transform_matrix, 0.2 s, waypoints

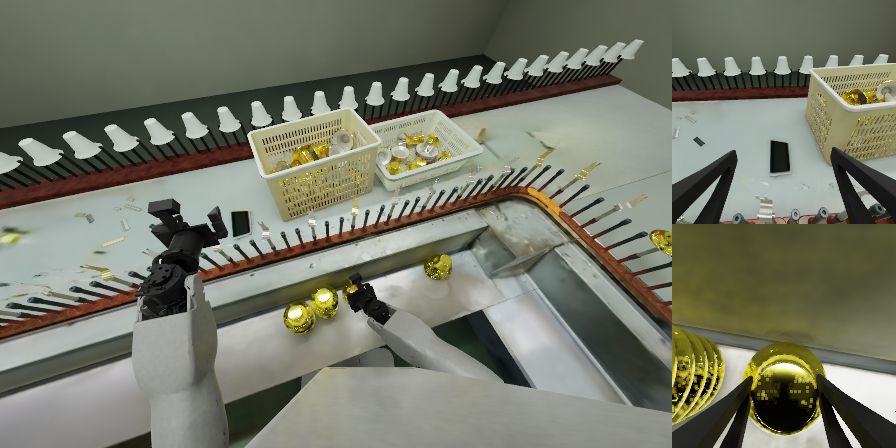R 384 -14 56, 57 30 -77, 45 -89 -1, 59. L 458 409 510, 94 23 -26, 24 -97 0, 89. Base. Head 0 58. Camera 160 61 944, 53 0 -85, 0 -100 0
right matrix: 0.687 0.455 0.567 0.384 0.345 -0.891 0.296 -0.014 0.640 -0.008 -0.769 0.056; gripper: 0.059
left matrix: 0.256 0.240 0.936 0.458 0.060 -0.971 0.232 0.409 0.965 -0.003 -0.263 0.510; gripper: 0.089
base: 0.000 0.000 0.000
head: 0.000 1.014

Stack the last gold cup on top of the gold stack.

right matrix: 0.686 0.452 0.570 0.386 0.341 -0.892 0.297 -0.013 0.642 -0.009 -0.766 0.090; gripper: 0.035
left matrix: 0.256 0.241 0.936 0.458 0.059 -0.971 0.233 0.409 0.965 -0.004 -0.263 0.509
